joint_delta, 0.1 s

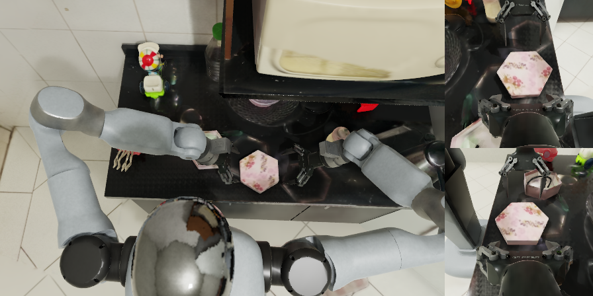R joints -139 -16 67 100 42 11 -51, 335 -253 43, -3 67 -74, 100 5 0, 101. L joints 152 63 -85 -111 -81 27 2, 335 -103 42, 1 -54 -84, -100 -1 -1, 101. Camera -16 -47 1217, 34 1 -94, 4 -100 1

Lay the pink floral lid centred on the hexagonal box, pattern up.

R498495500497498502500501 L492503515491480483485501
